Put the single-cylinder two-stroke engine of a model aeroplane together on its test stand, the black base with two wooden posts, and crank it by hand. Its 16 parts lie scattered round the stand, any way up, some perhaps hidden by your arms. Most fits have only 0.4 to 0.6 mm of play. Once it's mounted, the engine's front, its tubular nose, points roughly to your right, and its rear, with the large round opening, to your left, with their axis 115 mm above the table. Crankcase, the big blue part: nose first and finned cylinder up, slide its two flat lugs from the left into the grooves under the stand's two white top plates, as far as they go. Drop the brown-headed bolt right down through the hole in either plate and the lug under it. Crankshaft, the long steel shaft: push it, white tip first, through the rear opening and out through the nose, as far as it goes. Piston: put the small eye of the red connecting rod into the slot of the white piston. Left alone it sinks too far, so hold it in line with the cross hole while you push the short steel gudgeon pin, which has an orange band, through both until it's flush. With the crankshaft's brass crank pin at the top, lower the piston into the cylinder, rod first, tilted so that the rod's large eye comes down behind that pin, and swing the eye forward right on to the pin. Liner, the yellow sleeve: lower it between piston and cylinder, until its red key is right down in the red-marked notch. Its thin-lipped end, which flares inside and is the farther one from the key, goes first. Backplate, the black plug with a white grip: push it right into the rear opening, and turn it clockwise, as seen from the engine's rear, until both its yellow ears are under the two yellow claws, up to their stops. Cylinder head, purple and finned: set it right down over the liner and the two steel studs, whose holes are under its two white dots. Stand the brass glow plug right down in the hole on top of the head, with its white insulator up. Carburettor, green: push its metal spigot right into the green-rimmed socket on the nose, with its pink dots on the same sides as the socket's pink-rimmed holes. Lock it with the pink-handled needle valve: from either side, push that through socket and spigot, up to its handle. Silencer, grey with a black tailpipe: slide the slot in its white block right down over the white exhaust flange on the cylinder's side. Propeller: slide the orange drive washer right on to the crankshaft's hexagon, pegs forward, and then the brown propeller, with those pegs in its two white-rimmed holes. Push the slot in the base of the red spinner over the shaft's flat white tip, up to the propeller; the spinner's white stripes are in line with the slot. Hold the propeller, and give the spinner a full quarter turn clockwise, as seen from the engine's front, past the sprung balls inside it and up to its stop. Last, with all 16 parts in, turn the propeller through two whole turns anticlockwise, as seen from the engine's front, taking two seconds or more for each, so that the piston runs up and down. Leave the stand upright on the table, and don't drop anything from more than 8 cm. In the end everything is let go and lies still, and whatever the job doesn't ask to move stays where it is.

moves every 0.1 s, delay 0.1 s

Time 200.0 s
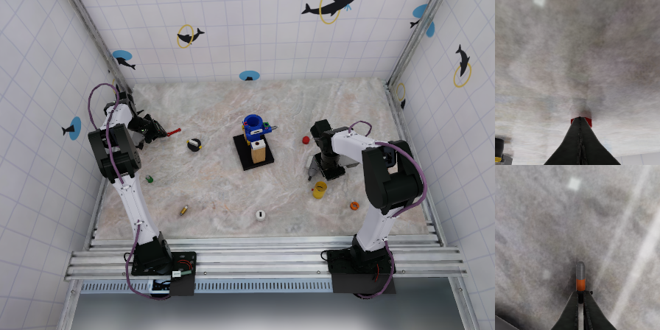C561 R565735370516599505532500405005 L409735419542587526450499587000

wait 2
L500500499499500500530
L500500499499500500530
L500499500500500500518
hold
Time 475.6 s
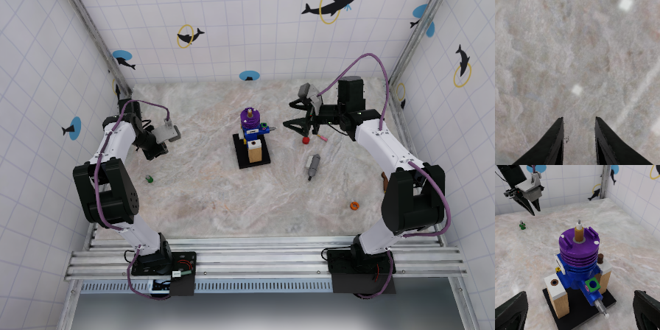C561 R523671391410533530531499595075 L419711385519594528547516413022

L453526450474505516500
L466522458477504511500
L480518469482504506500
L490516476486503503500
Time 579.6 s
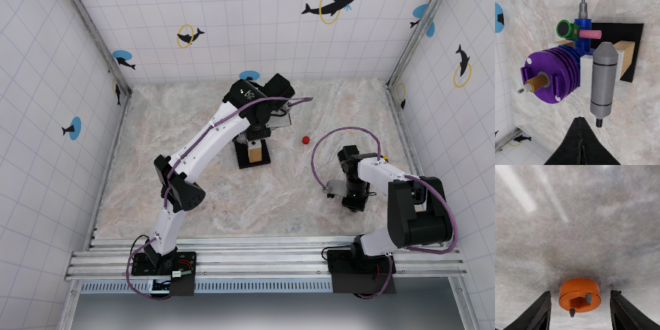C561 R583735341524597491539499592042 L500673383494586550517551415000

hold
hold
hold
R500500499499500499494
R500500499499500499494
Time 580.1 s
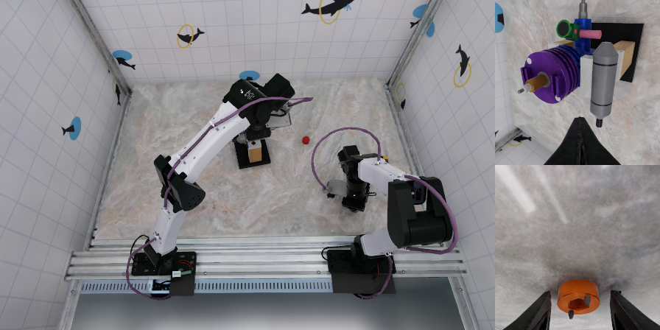C561 R583735341524597491539499592041 L500673383494586550517551415000

R500499499499500500488
R500499500500500500488
R500498500500500500488
R500499500500500500488
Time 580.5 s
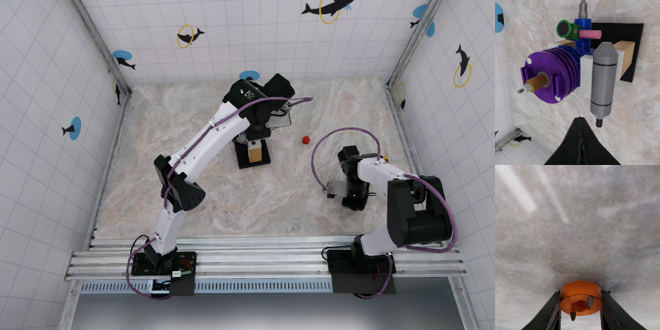C561 R583735341524597490539500592028 L500673383494586550517551415000

R500499500500500500494
R500499500500500500494
R500499500500500500494
R500499500500500500504
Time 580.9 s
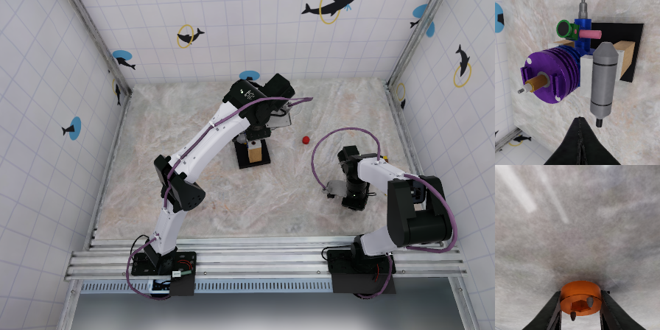C561 R583735341524597490539500592027 L500673383494586550517551415000

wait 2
R497489499499499502500 L518493513511493489500
R494480498499498504500 L537486526521486477500
R485475508502496511500 L549489527528480467500
R476473518506494518500 L554489523532476460500
R466469536513490526500 L547486513533473454500
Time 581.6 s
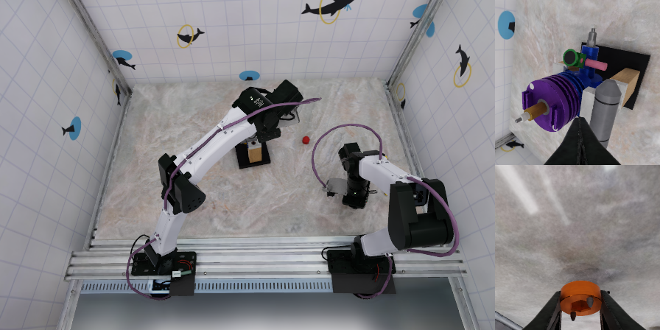C561 R581731342520598491537501593027 L508679386498581559531556423000

R458466549519487531500 L543476509535471447500
R451464564524483534500 L532472502534471442500
R446465575529481535500 L524470497532471438500
R442470583531478535500 L512473489529472437500
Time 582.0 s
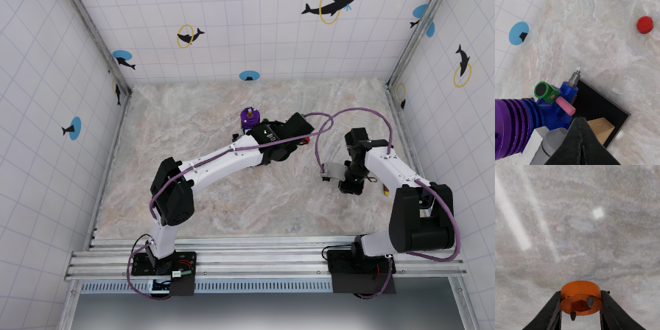C561 R571723354493600506528496596027 L519687384507564576563556447000

R440477585530477535500 L504474484527474436500
R439477585532474534500 L492480479523477440500
R438472585535473535500 L482485476519480445500
R437464582539470535500 L479485480515484455500
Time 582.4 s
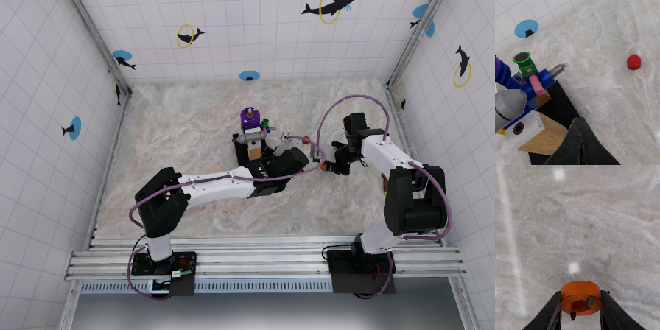C561 R555720375460589521513482598027 L519694375514545588590531470000

R437459578542469535500 L479484484512487464500
R440457567543467534500 L487477493510490472500
R443456557545465533500 L492474498508493479500
R448457544545464532500 L496472501507495483500
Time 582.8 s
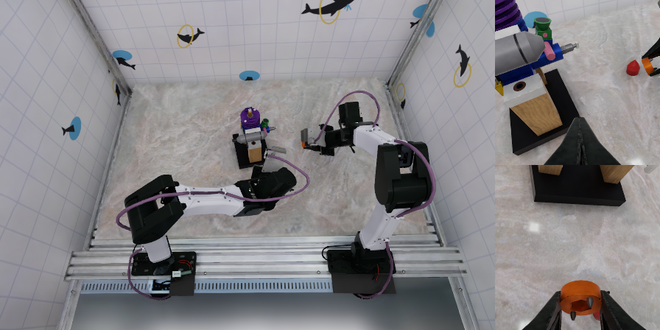C561 R541715395430564530499457590027 L513698370515536592597511480000

R451458534546463531500 L495475501506496487500
R457465521543464529500 L494478500505496489500
R463471513541465527500 L494480500505496490500
R472479504533471522500 L496482500504497492500
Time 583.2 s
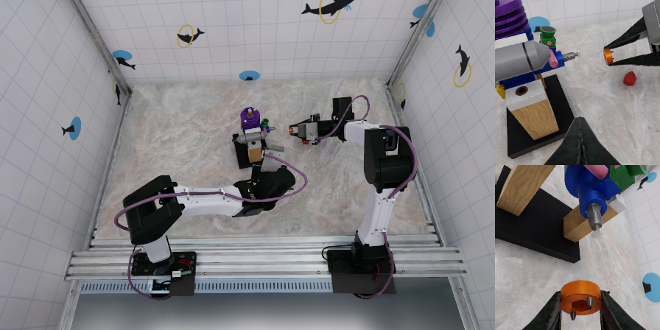C561 R529711405408533523491428569027 L513695370515532594598505483000

R479484500527476517500 L498488500503498494500
R486485497520483512500 L499496500
R490485497515488508500
R492488497511492506500 L500502500
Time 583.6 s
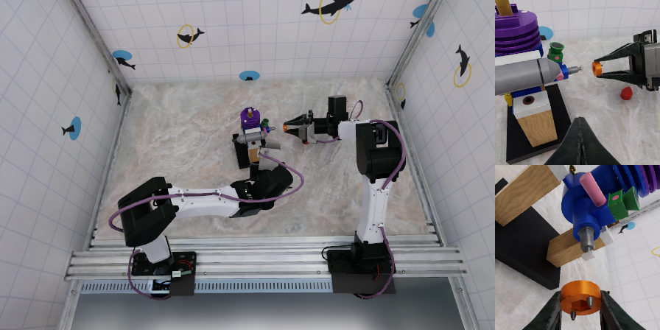C561 R525709407402517511492415553027 L512690370514528595599499485000

R493491498508493505500
R493492498507494504500
R493494498505495504500
R494496499505496503500
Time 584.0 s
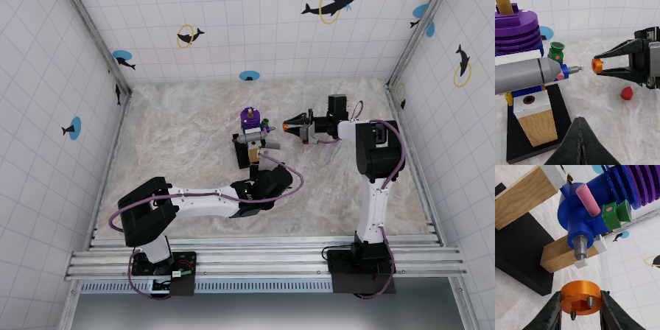C561 R524707406401513508492413548027 L512690370514528595599499485000

R496498499503497502500
hold
hold
hold
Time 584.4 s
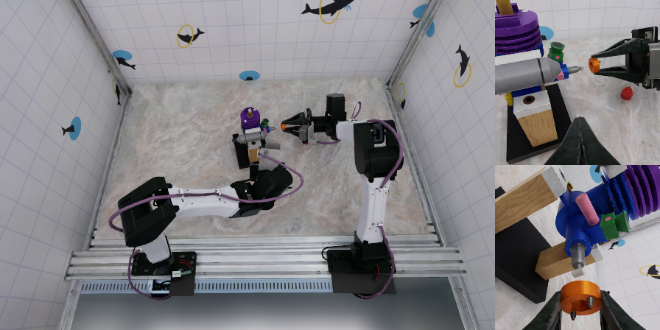C561 R523707406401510505493411544027 L512690370514528595599499485000

hold
hold
R497501501
R494501501498501499500
R493501501
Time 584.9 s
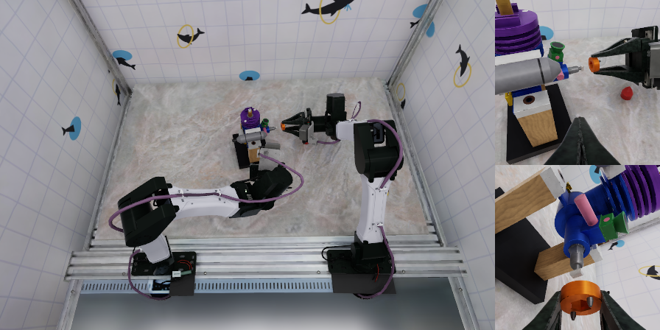C561 R523706406401510505493411544027 L512690370514528595599499485000

R492503500497501499500
R493504501497501499500
R495505501497502499500
R497506502498502499500
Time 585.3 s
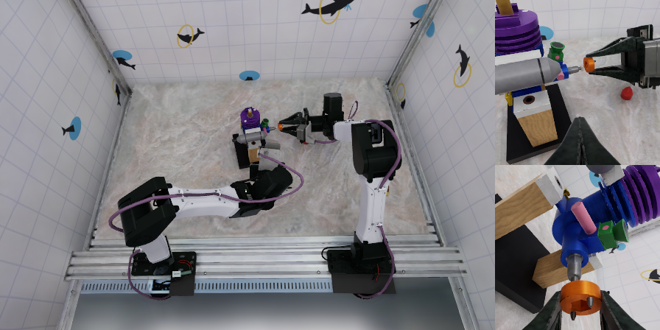C561 R520706405401510503493411546027 L512690370514528595599499485000

R499505502498502499500
R500506502498502498500
R500506502498502498500
R500506502498502498500
